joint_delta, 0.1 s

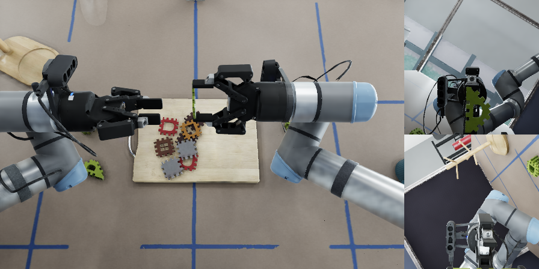R joints 37 -50 63 35 114 146, 454 -10 295, 1 100 0, -50 0 -87, 73. L joints -37 -125 -68 -218 -114 -58, 436 62 291, 1 -100 -2, -86 -2 52, 49. Camera 195 -17 815, 35 -1 -94, -1 -100 1

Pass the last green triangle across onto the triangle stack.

R500504493513497505486 L501483528465501502501
